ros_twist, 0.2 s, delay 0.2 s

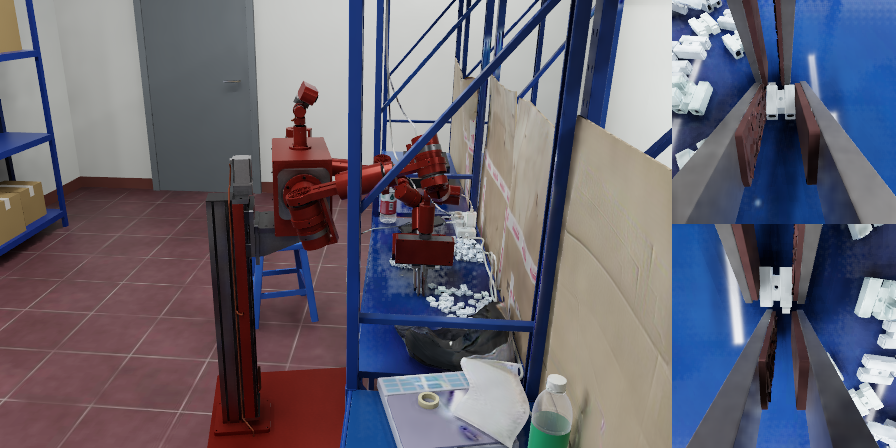R 387 -231 14, -2 1 -100, 98 -18 -2, 8. L 388 -197 16, -15 -78 -61, -98 19 0, 16. Base. Camera -24 -1786 804, 10 93 -34, 99 -10 0

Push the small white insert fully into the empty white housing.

right_twist: {linear: {x: -0.024, y: -0.003, z: -0.006}, angular: {x: 0.00, y: 0.00, z: 0.02}}
right_gripper: {position: 0.007}
left_twist: {linear: {x: 0.000, y: 0.000, z: 0.000}, angular: {x: 0.00, y: 0.00, z: 0.00}}
left_gripper: {position: 0.008}
cmd_vel: {linear: {x: 0.000, y: 0.000}, angular: {z: 0.00}}
